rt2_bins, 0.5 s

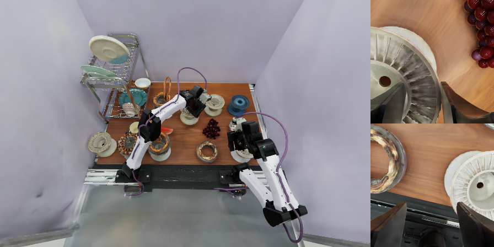R 145 -266 189, 55 14 -82, 26 -97 0, 57. L 390 -67 109, 28 -39 -88, -78 -63 3, 37. Camera -182 5 961, 50 0 -86, 1 -100 1

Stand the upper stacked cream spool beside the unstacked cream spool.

0 128 128 128 128 128 128 83 131 126 112 130 129 126 255
